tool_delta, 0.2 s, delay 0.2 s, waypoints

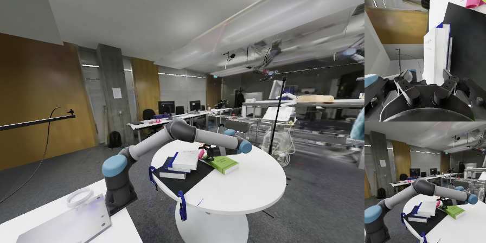R 127 443 814, -96 20 21, 20 98 -5, 85. Camera 590, -1 20 98, 100 5 0

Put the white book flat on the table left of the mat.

R499532509514501500500
